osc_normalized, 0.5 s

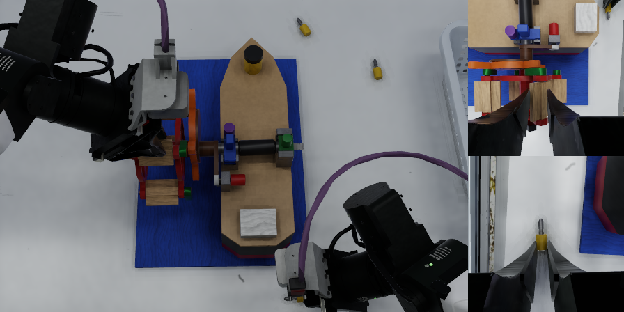R 133 -104 19, -9 71 -70, 99 10 -3, 12. L 289 93 188, 3 -76 -65, -100 -4 0, 19. Camera 4 4 860, 37 0 -93, 2 -100 1

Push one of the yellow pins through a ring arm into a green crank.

[-0.007, 0.005, 0.005, 0.015, -0.001, 0.005, 1.00, 0.004, -0.008, -0.011, 0.004, 0.002, 0.003, 0.56]
